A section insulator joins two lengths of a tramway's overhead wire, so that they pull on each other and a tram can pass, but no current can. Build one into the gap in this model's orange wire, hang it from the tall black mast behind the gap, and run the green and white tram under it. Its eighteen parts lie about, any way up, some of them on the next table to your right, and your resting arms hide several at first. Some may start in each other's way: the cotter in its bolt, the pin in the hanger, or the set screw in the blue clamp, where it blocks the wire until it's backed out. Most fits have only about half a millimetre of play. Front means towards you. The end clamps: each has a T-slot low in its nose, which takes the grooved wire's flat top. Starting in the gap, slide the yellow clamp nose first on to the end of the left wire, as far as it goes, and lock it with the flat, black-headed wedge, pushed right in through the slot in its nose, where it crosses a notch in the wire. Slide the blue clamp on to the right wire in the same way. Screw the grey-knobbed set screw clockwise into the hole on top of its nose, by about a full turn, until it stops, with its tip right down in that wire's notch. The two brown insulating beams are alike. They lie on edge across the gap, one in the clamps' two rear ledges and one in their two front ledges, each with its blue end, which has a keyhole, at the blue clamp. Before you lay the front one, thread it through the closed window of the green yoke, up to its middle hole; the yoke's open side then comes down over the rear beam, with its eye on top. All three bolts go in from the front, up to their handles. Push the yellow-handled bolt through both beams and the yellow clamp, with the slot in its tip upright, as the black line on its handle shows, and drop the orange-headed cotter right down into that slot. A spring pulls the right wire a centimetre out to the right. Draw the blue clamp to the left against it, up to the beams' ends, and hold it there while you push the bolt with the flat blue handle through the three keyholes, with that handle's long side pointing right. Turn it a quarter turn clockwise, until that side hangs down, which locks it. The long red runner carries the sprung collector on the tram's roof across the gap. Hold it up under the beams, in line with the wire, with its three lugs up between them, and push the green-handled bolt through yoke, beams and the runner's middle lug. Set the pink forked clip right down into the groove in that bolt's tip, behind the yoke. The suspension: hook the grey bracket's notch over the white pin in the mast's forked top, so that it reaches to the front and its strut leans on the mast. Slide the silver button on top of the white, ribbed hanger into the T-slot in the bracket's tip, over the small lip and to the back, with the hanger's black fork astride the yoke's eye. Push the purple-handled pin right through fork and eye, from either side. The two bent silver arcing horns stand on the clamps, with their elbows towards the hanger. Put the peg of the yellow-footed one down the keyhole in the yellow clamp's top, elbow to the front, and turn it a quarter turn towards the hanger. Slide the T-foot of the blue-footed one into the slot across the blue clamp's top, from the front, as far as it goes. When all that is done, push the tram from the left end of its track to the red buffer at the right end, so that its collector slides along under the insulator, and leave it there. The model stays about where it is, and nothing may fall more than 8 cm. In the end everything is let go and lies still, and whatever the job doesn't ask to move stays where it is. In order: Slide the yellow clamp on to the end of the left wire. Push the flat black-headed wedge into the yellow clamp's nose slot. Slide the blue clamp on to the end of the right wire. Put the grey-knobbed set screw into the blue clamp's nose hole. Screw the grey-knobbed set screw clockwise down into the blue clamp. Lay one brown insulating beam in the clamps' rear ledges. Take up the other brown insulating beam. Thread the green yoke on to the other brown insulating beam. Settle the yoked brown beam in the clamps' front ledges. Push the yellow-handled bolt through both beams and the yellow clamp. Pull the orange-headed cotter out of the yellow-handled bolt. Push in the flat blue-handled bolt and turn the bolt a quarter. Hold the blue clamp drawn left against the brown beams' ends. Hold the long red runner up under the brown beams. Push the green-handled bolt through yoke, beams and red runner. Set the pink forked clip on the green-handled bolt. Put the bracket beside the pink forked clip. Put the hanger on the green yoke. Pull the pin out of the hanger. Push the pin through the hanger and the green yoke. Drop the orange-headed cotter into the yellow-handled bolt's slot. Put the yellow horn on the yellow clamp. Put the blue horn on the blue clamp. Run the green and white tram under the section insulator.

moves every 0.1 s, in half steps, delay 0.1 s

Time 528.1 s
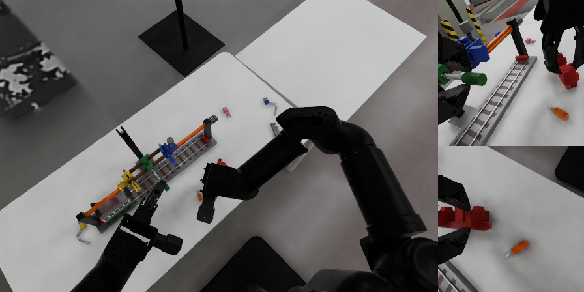C567 R492753319504597525404497526027e557646316 L446723307516561578449572454017e427621198

hold
R500502500500500500514
R500502500499500502507
R500502500499500502505
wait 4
R501502498
R499506497
R499504497
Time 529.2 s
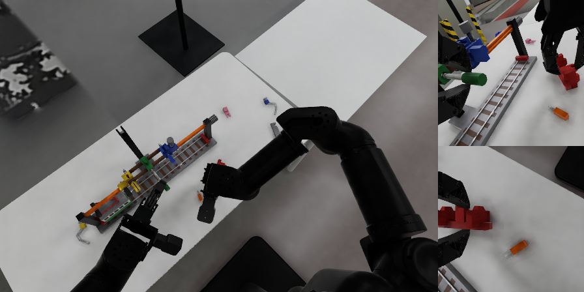C567 R492754318503597525404497526033e558646316 L446723307516561578449572454017e427621198

hold
hold
hold
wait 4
R499500502500500500467
R499500502500500500467
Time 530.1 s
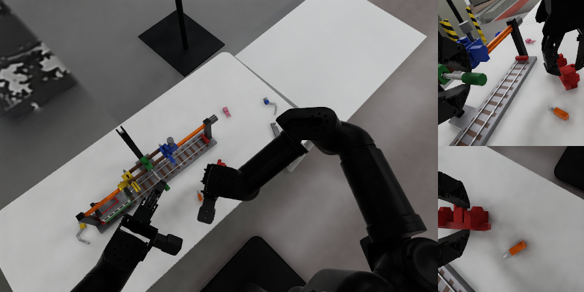C567 R492754318503597525404497526030e558646316 L446723307516561578449572454017e427621198

R500500500500500500474
R500500500500500500474
R500500500500500500474
R500496500
R500492500
R500482500
R502476501
R501466503
